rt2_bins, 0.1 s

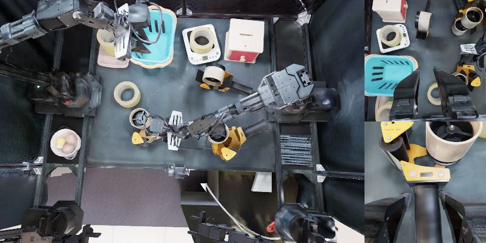R -160 71 51, 6 54 -84, 100 -9 1, 45. L 67 112 341, 2 -61 -79, -100 -4 0, 24. Camera -280 -4 959, 18 0 -98, 3 -100 0

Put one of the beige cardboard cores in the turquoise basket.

0 128 128 133 128 128 129 97 128 128 128 128 128 128 162
